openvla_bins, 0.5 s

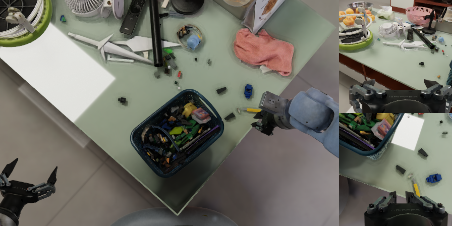R 248 24 1239, -24 10 97, 37 -91 18, 20. L -337 126 1082, 18 -61 77, 98 19 -8, 103. Camera 1285, 0 -25 -97

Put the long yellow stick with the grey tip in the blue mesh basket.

125 119 152 112 140 98 49 128 128 128 128 128 128 255
